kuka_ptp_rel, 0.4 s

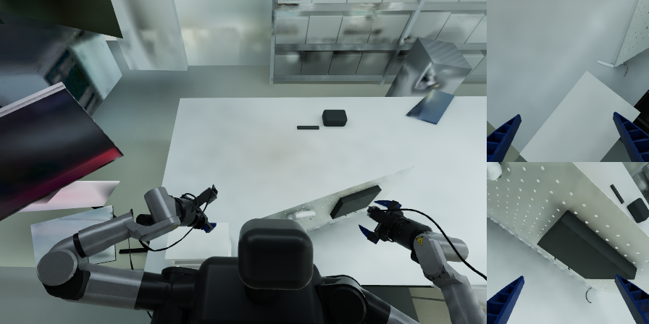R joints 62 -70 -65 -125 68 -49 22, 309 -427 352, 65 25 -72, 71 -55 45, 102. L joints -4 111 19 -144 -78 -58 -102, 300 195 361, 35 -28 -89, -73 -68 -7, 102. Camera -103 23 1306, 56 3 -83, 2 -100 -2

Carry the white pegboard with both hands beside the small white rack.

R: PTP_REL {A1 -0.16, A2 -5.65, A3 -2.31, A4 4.11, A5 0.30, A6 -3.20, A7 -0.30}
L: PTP_REL {A1 1.75, A2 8.94, A3 2.23, A4 1.07, A5 6.57, A6 6.07, A7 1.76}
